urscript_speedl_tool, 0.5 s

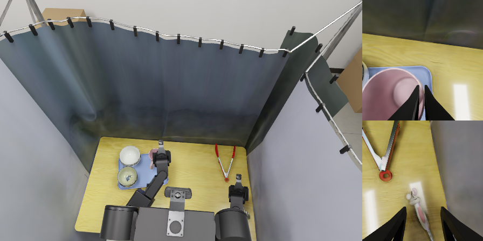R 362 1253 404, 34 76 55, 94 -28 -20, 45. L -88 1212 602, -8 72 69, 100 2 10, 7. Camera 1357, 2 82 57, 100 -2 0

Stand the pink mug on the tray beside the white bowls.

speedl(in_tool([0.000, 0.000, 0.000, 0.00, 0.00, 0.00]), a=5) # right
rq_move(142) # right
speedl(in_tool([-0.011, -0.036, 0.082, 0.19, -0.02, -0.20]), a=5) # left
rq_move(255) # left
